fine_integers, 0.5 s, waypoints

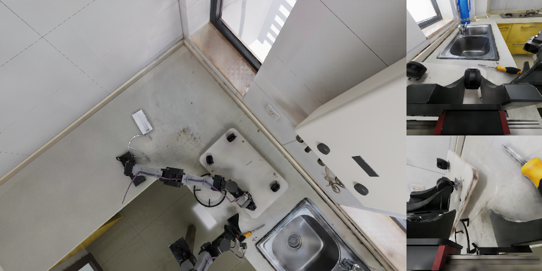R 365 -271 77, 94 1 -35, -31 -47 -83, 87. L 474 -248 127, 24 -97 -2, -97 -24 -6, 34. Camera 343 46 1491, 9 13 -99, 84 -55 0
36541,-27128,7718,-18754,11253,-12923,8700,47380,-24849,12727,13849,-11473,14123,3406

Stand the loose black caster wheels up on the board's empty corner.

36526,-27131,7699,-18768,11234,-12912,8700,47916,-26047,11908,13935,-11426,14076,0
